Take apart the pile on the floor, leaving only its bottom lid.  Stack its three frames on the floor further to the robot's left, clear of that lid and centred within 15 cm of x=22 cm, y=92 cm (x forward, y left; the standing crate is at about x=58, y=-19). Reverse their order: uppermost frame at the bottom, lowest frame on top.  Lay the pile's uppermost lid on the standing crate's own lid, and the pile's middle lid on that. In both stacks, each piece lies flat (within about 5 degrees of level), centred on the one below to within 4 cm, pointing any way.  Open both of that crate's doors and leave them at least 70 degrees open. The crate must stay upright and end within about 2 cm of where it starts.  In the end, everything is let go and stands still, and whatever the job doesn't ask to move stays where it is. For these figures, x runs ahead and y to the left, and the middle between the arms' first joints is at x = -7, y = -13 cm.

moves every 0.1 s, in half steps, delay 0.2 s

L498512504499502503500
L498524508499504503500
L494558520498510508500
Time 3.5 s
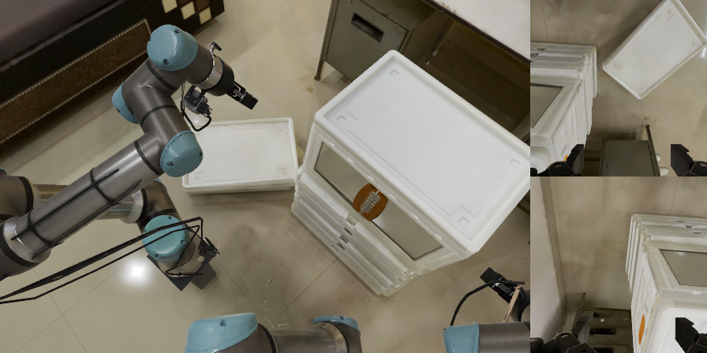C566 R624683276534587536426500567087 L486683397533587536426500567087

L491588531497516511500
L484628546495524518500
L481658557494530520500
L477680564493534523500
L474692568493536526500
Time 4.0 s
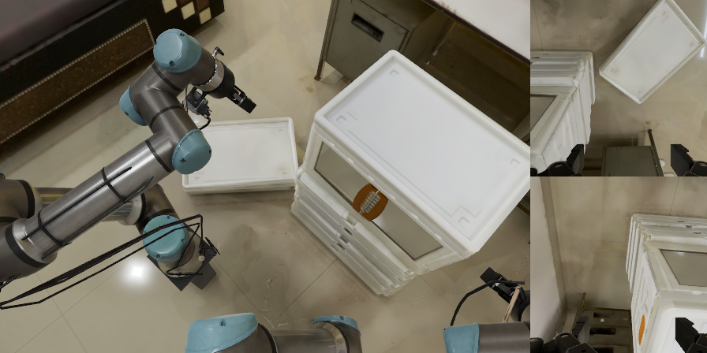C566 R624683276534587536426500567087 L485695401531590532432497573087

L474698571493536526500
L472702572494536528500
L472704572492538529500
L472706572492538529500
L472706572492538529500
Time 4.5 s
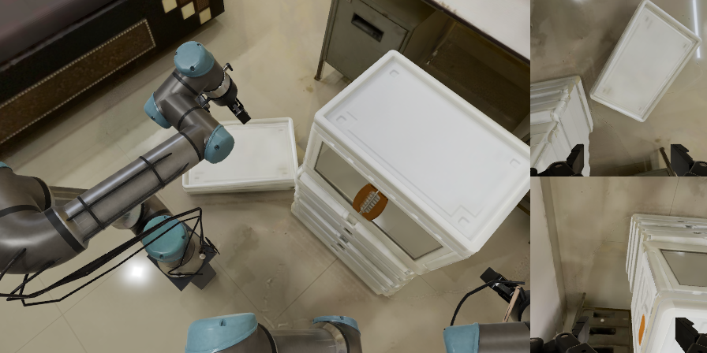C566 R624683276534587536426500567087 L482724412523594524447491584087

L471706570491538527500
L471704570493538526500
L471704570493538526500
L469704571493538526500
L469704571492538529500
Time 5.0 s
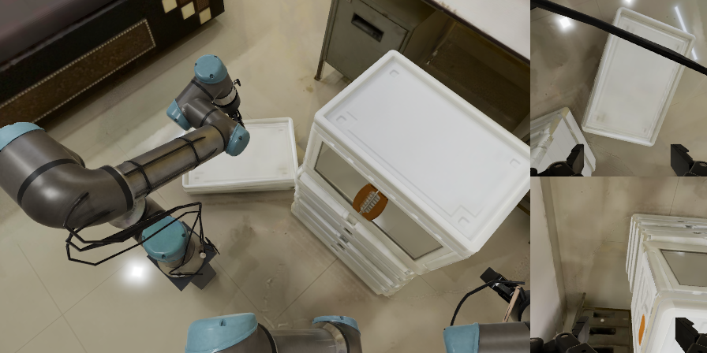C566 R624683276534587536426500567087 L478755423513598517466489594087

L473690566493534526500
L476676563494532525500
L482638549496524519500
L486606537497520514500
L490568525498512508500
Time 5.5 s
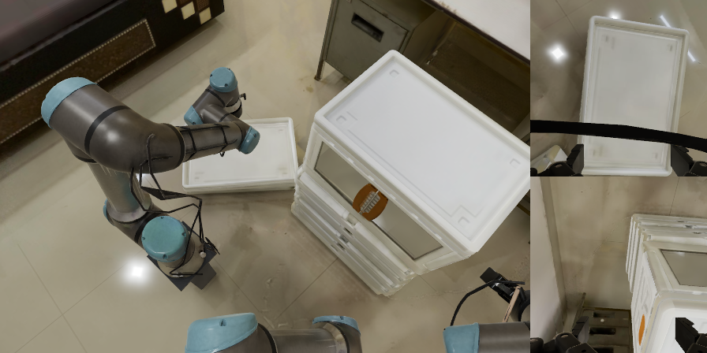C566 R624683276534587536426500567087 L474783433502599512485489598087

L495540515499508506500
L498522508
L499510506
L499506503
hold
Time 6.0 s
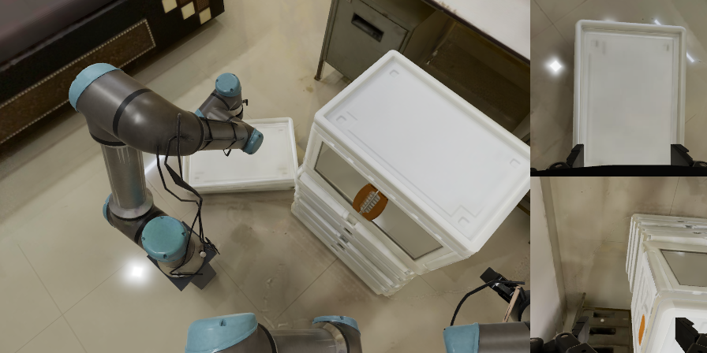C566 R624683276534587536426500567087 L473791436499599511491489599087

hold
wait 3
L501508494
L501518490
L502546473500500500492
L503572456500500500492
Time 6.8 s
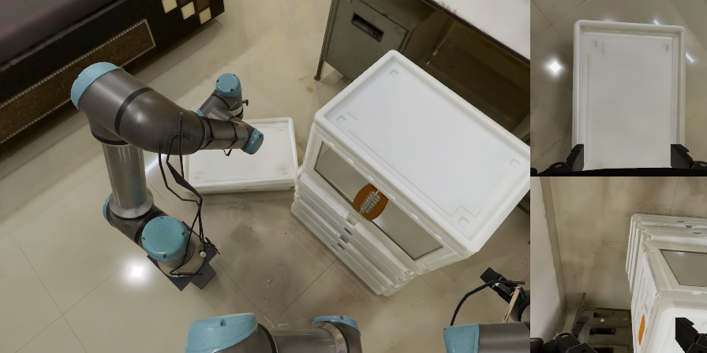C566 R624683276534587536426500567087 L473792436499599511492489599087

L504606436500500500483
L505632421500502500483
L505650410500502500482
L505660402500502500483
L503668404500502500482
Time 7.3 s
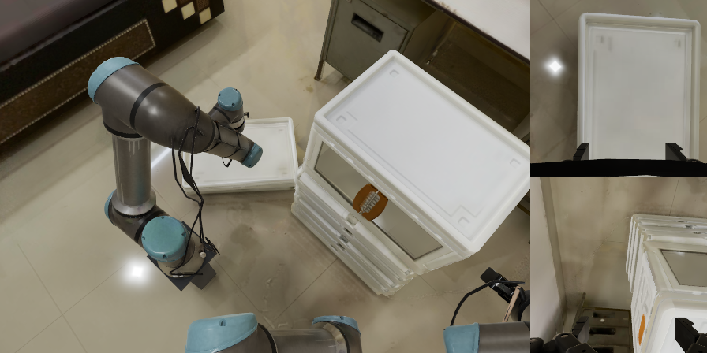C566 R624683276534587536426500567087 L473806429499599511492489599071

L504672405500502500483
L503670418498502501487
L501668431498502501488
L499656449
L498648463
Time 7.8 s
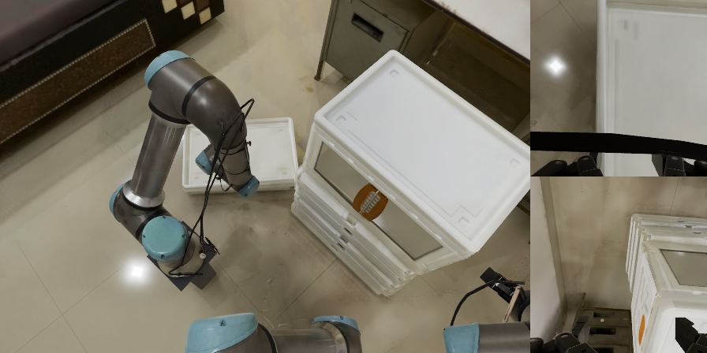C566 R624683276534587536426500567087 L475832416499599511493489599053

L498620478
L499594487
L500562493
L500538496
L501520497
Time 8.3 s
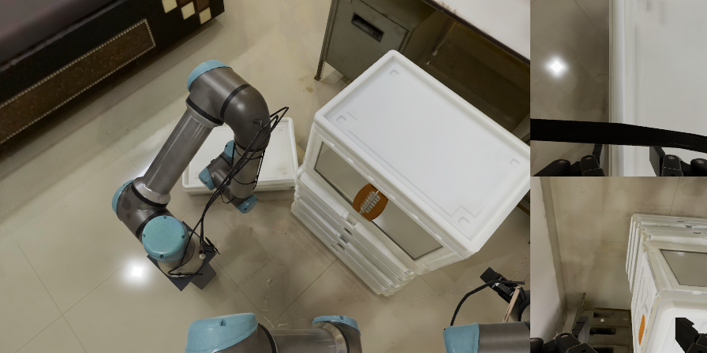C566 R624683276534587536426500567087 L474851411499599510494489599050

L501510497
L501504497
hold
hold
hold
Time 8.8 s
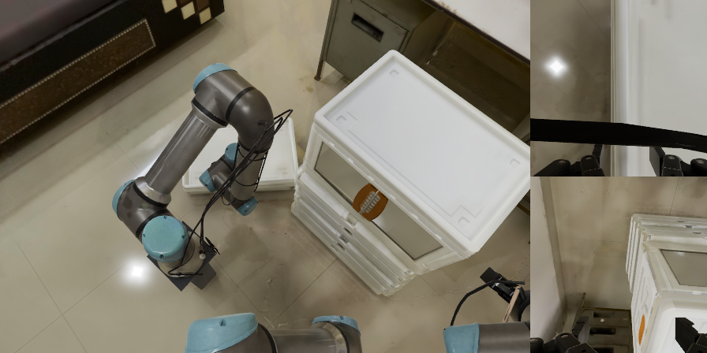C566 R624683276534587536426500567087 L474853411499599510494489599050

hold
L500508500
L498516501
L498532501
L500546500
L500548500
L500548500
L500540500
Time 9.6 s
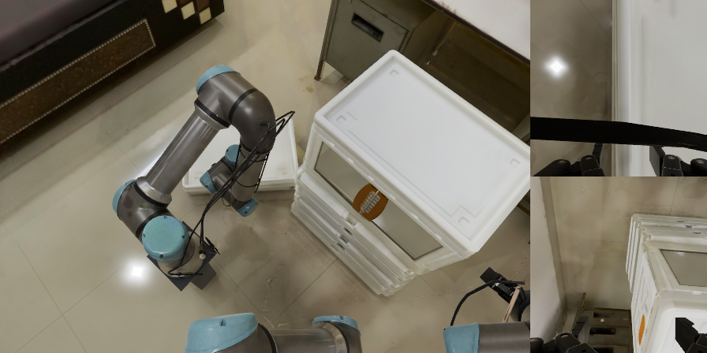C566 R624683276534587536426500567087 L474857411499599510494490599050

L500532500
L500522500
L500514500
L500508500500500500489
L499504503500500500489
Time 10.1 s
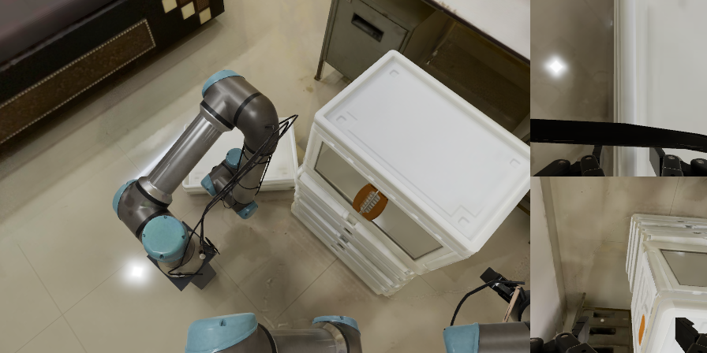C566 R624683276534587536426500567087 L474862411499599510494490599050

L499502503500500500460
L501502502500500500460
L498500501500500500460
L500500500500500500461
L499500498500500500475
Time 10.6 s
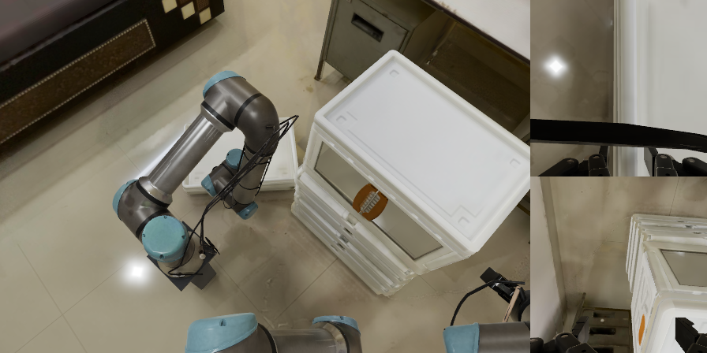C566 R624683276534587536426500567087 L474863411499599510493489599025

L500500500500500500479
L500500500500500500480
L500500500500500500480
L498486501
L497472502
L485444507
L478418514500496500490
L454408529500492500490
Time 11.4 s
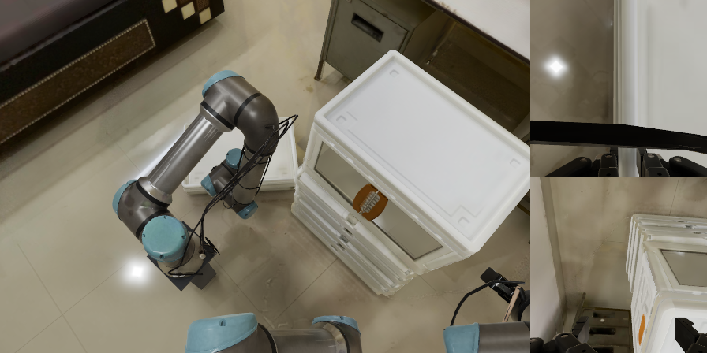C566 R624683276534587536426500567087 L474861411499599510494490599020

L432406543499486498490
L392426566501476497490
L362448585502468499490
L334468600502460499490
L320482611500456500490
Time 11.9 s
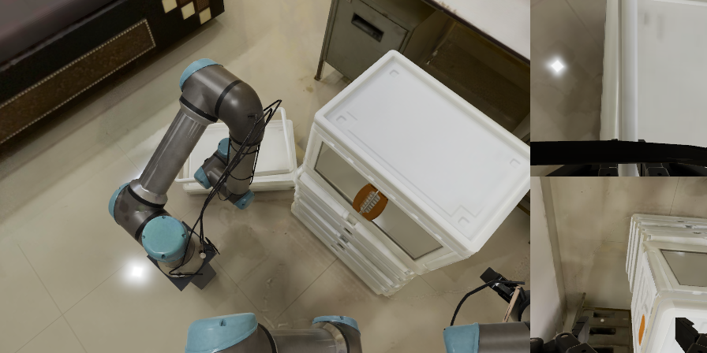C566 R624683276534587536426500567087 L464849417498599510486490599020

L311490617500454500490
L306492620500452500490
L303494619500452500490
L302496620502452499490
L302496620502452499490
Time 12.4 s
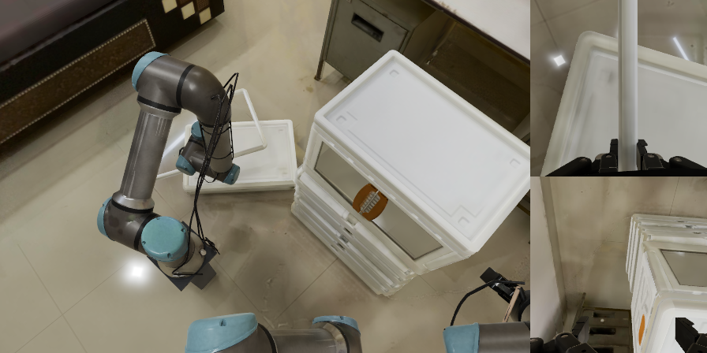C566 R624683275534587536426500567087 L436848434496599509464490593020

L300496621502452499490
L299496620500452500490
L301498619500452500490
L301498619500452500490
L301498619500450500490
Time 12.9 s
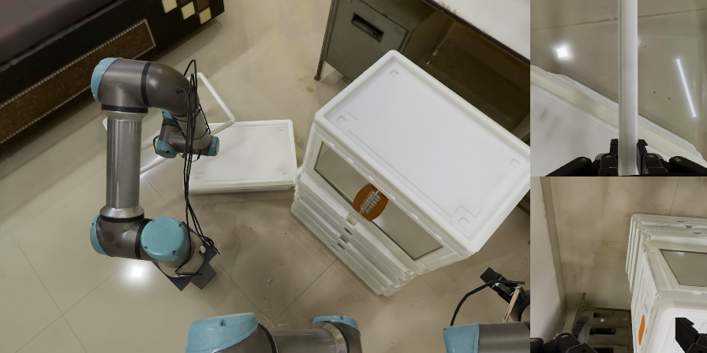C566 R624683275534587536426500567087 L407847452494599509442490581020

L309518613500454500490
L319538607500456500490
L351574587500466500490
L382606567500474500490
L417632548500484500490
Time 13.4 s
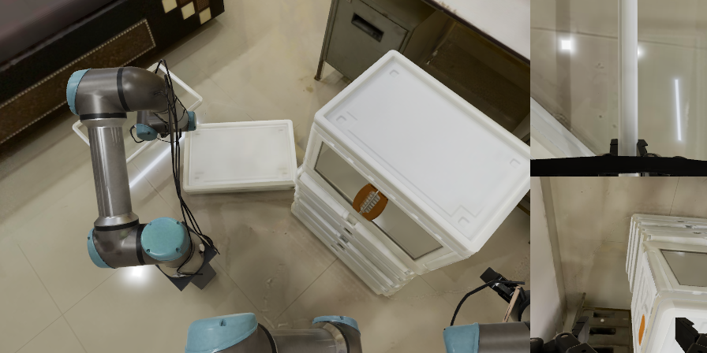C566 R624683275534587536426500567087 L378850469492599507424490564020

L442650532500490500490
L462656522
L470656516
L481638512
L488620507
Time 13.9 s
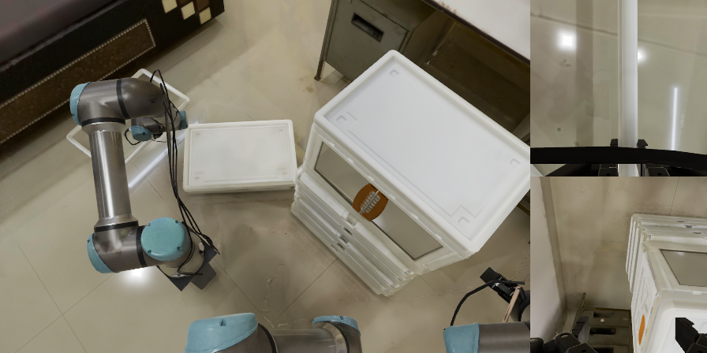C566 R624683275534587536426500567087 L368871475492599506420490559020

L493592504
L497570502
L497544502
L499526503
L499514503
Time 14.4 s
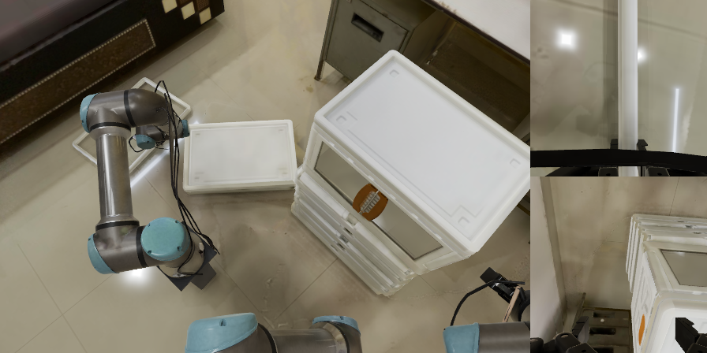C566 R624683275534587536426500567087 L366886476492599506420490559020

L499506503
hold
hold
hold
hold
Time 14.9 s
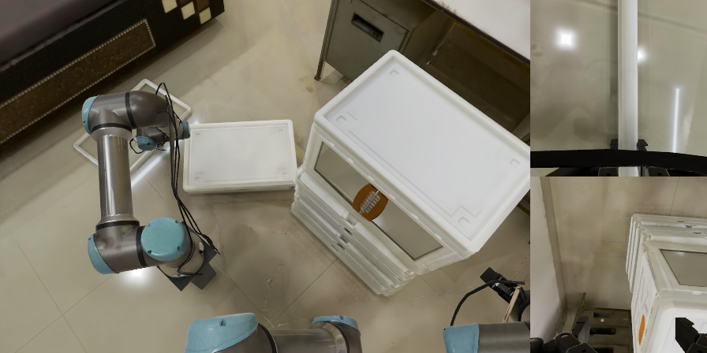C566 R624683275534587536426500567087 L366888476492599506420490559020

L500500500500500500526
L500498500500500500526
L500486500500500500530
L500472500500500500530
L500436500500500500521
L500402500500500500507
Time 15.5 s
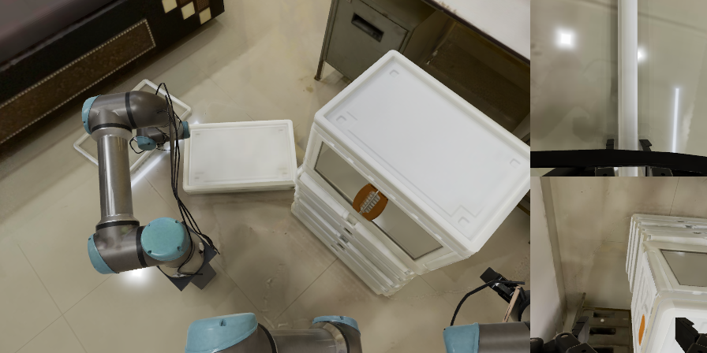C566 R624683275534587536426500567087 L366888476492599506420490559043

L500374500
L500354500
L503344498
L505338497
L525344484500506500500
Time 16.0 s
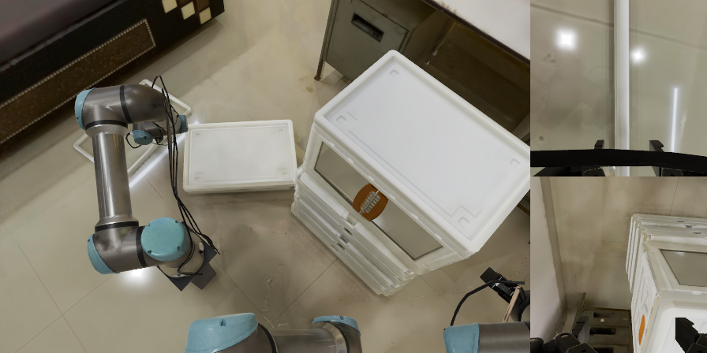C566 R624683275534587536426500567087 L366871477492599506420490559050

L546350471501512502500
L591382445503522501500
L630412421504532502500
L660444401504538502500
L680468389507542503500
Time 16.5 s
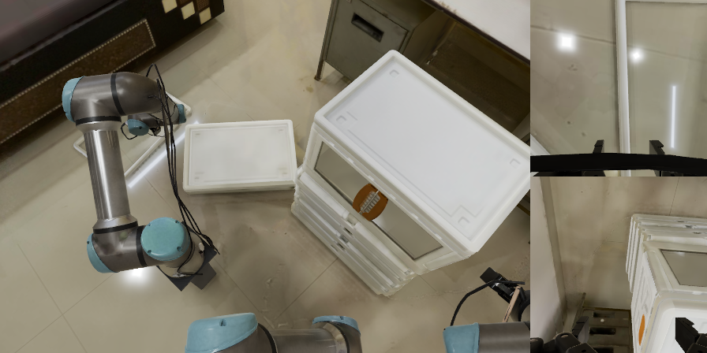C566 R624683275534587536426500567087 L373850472492599507423489563050

L689482381507546503500
L696488376507546503500
L698492375507548503500
L700492374507548503500
L700494374507548503500
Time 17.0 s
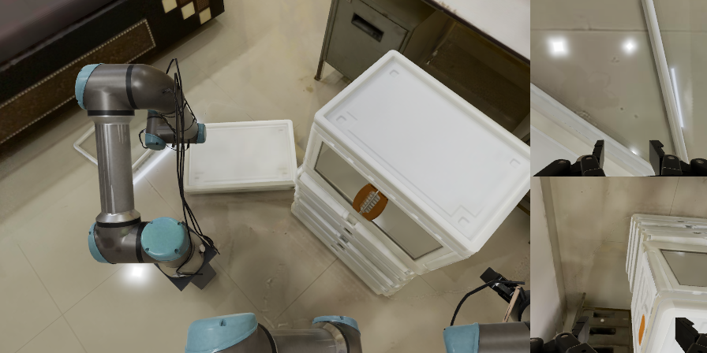C566 R624683275534587536426500567087 L401847455493599512440486579050

L698494375507548503500
L698494375505546504500
L698494375505546504500
L699496372505546504500
L698498371505546504500
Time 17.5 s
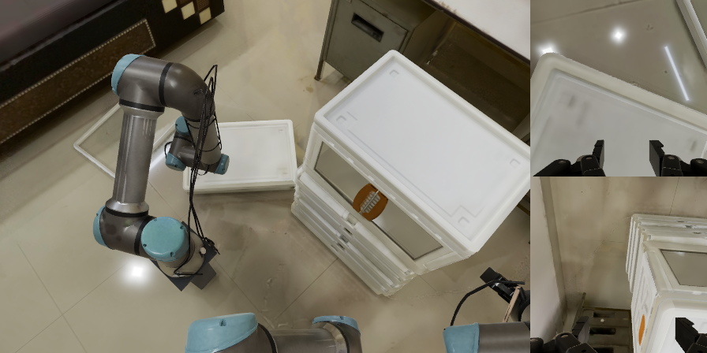C566 R624683275534587536426500567087 L432846437495598517462482591050

L696502372507546503500
L694506373507546503500
L665534391505540504500
L637560409504534502500
L593570437504524502500
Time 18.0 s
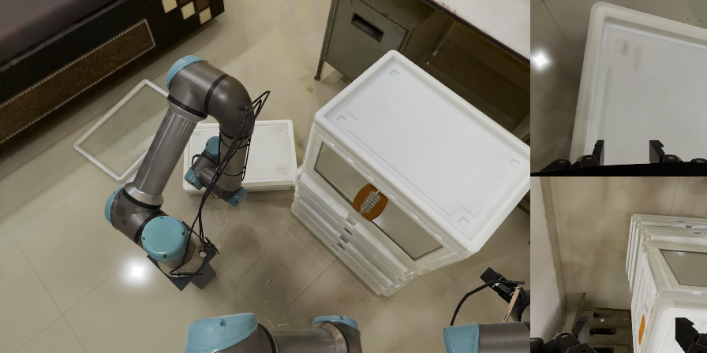C566 R624683275534587536426500567087 L462847419498598521485479596050

L557572459501514502500
L531552478501508502500
L514534489
L506518494
L502510496
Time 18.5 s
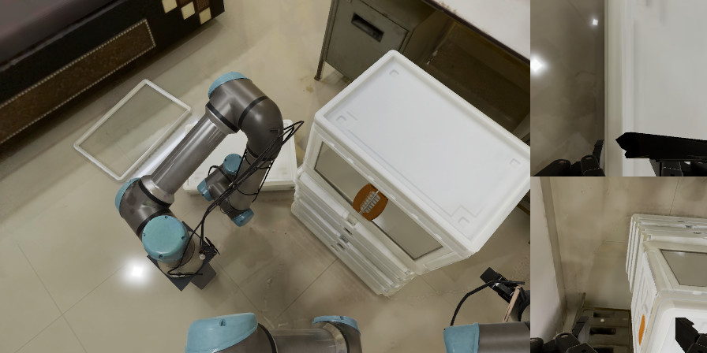C566 R624683275534587536426500567087 L473856411499597522494478597050

L501504497
hold
hold
hold
hold
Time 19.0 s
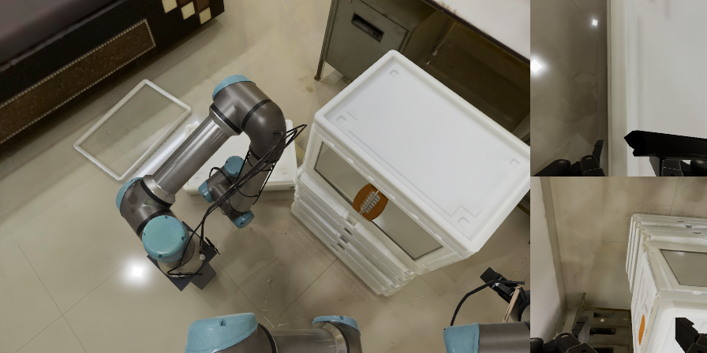C566 R624683275534587536426500567087 L474858411498597522495478597050

L500506500
L500514500
L500532500
L501546502
L501550502
L501548502
L500540500
L500532500
L500522500
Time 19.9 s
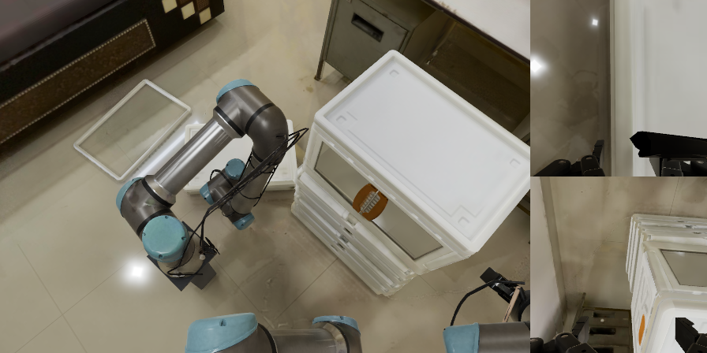C566 R624683275534587536426500567087 L474864411498597522495478597050

L500514500
L500508500500500500489
L501506502500500500489
L501504502500500500460
L501502502500500500460
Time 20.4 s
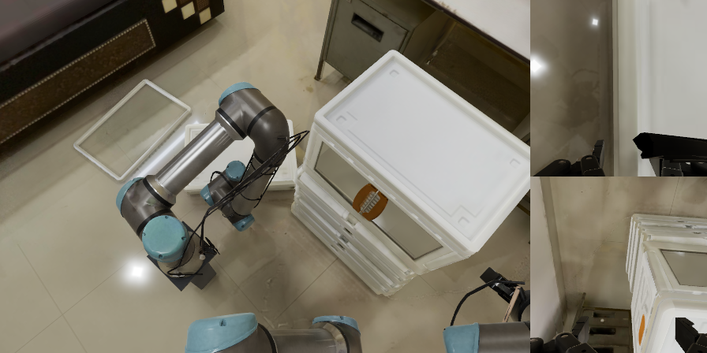C566 R624683275534587536426500567087 L474867411498597522495478597050

L500500500500500500460
L498500501500500500461
L497500499500500500475
L497500499500500500475
L500500500500500500475
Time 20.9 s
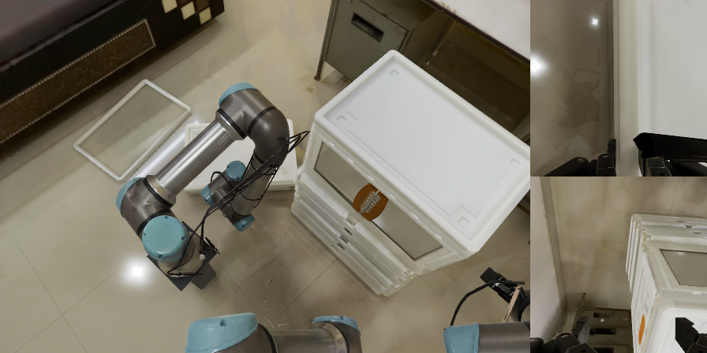C566 R624683275534587536426500567087 L474867411499597523495477597025

hold
L500486500
L500474500
L497450502
L497430507
L487398517
L480372524
L474348533
L469332536502502499490
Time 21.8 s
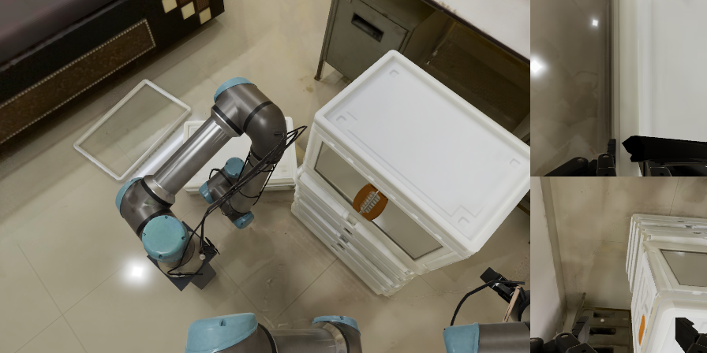C566 R624683275534587536426500567087 L473858412498597522495478597025

L470316538502506499490
L472306539502508499490
L479292537500512500490
L483282537500516500490
L487276536500518500490
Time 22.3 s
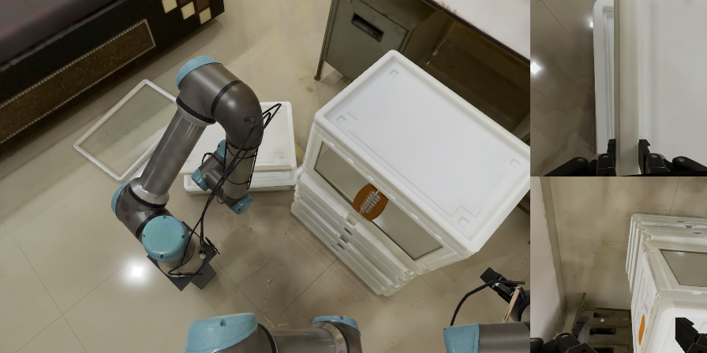C566 R624683275534587536426500567087 L468831418499597523497477597025

L489270535502520499490
L491268534502522499490
L492266536502522499490
L492264536502522499490
L492264536502522499490
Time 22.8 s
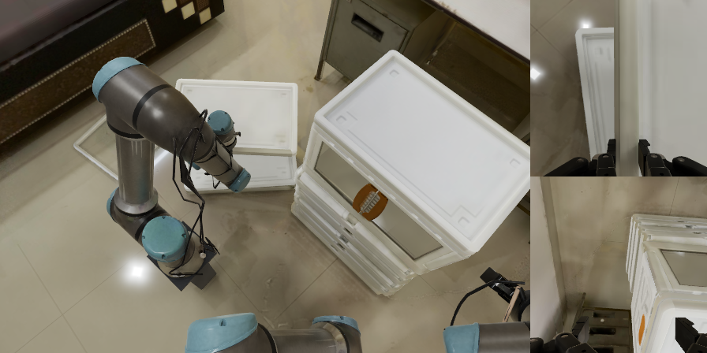C566 R624683276534587536426500567087 L467798423501597523507477597025

L494264535502522499490
L492262533502522499490
L492262533502522499490
L492262533502522499490
L491262534502524499490
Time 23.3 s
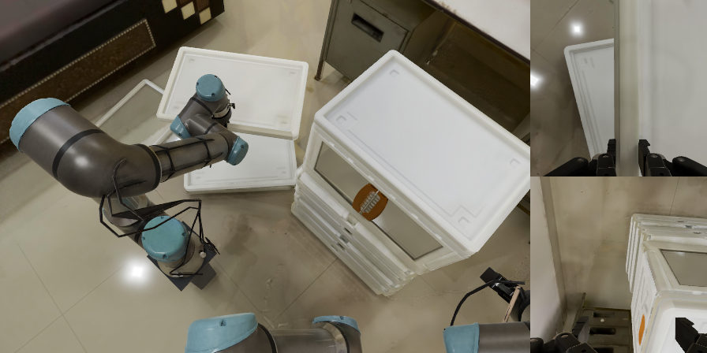C566 R624683276534587536426500567087 L466763429504597522518477596025

L492262536500524500490
L492262536500524500490
L492262533500522500490
L499262529502522499490
L503262524502524499490
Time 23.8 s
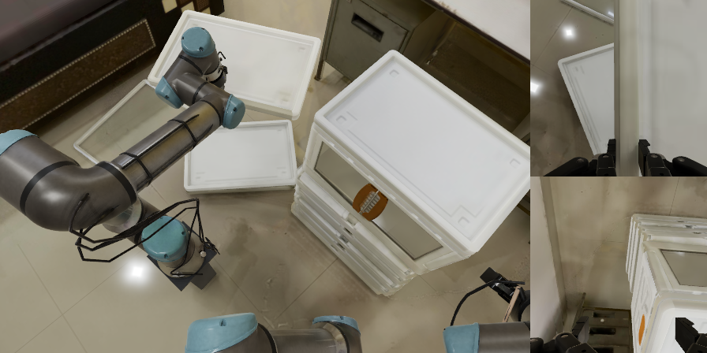C566 R624683276534587536426500567087 L465729434507597522530477593025

L530270502503524501490
L553278483503526501490
L588314449503526501490
L620346420502526499490
L641392394502524499490
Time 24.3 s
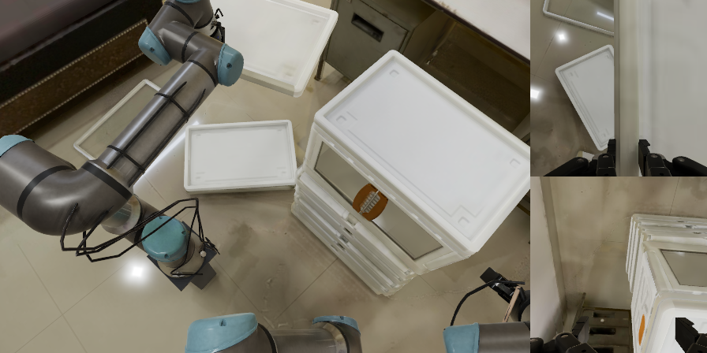C566 R624683276534587536426500567087 L469695436509597521541477588025

L657430377502522499490
L667460367502520499490
L671478362502518499490
L673490358502518499490
L672498356502516499490
